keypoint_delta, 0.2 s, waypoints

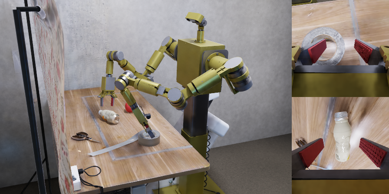R -267 758 1896, -8 96 -27, 69 25 68, 81. L 31 777 1523, 48 87 8, 18 0 -98, 68. Camera 856, 0 34 94, 100 0 0

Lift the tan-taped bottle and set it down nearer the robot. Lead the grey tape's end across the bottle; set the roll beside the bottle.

R500531492501502502501500503 L502525500500499495499499504
